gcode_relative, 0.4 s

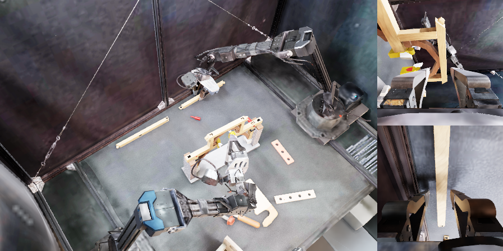R 390 -133 18, 1 34 -94, -100 1 -1, 28. L 66 -16 223, 90 -45 -1, -2 -8 100, 34. Camera -285 417 1215, 41 -31 -86, -59 -80 0

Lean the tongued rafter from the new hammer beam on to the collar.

T1 G91 G1 X0.3 Y-0.6 Z-0.5 A0.1 B0.0 C-0.3 S25.5
T2 G91 G1 X0.0 Y0.0 Z0.0 A0.0 B0.0 C0.0 S34.4
